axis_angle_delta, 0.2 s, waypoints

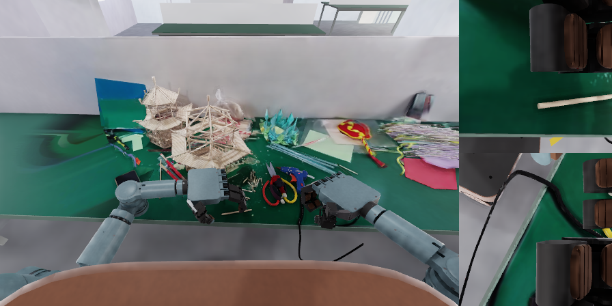R 323 -251 95, -19 3 -98, -98 -1 19, 24, tips -73 -78 104, -73 -110 110, -51 -122 109, -14 -82 62, 5 -92 53. L 353 19 51, -5 -1 -100, 48 -88 -2, 84, tips -76 66 113, -92 161 115, -69 175 111, -12 83 61, 8 92 53. Base. Camera 57 -2 596, 72 -1 -70, -1 -100 0

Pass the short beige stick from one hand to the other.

right rotation: -0.23 -0.97 0.00 0.1; gripper: 2.4; thumb: 0.0 0.1 0.1
left position: 0.7 -3.3 -1.9; rotation: 0.94 0.08 0.33 7.6; gripper: 3.9; thumb: 0.3 1.2 -0.9; index: 1.7 -3.8 -0.3; middle: 1.6 -3.9 -0.1; ring: 0.0 0.0 0.0; little: 0.0 0.0 0.0
base: 0.0 0.0 0.0
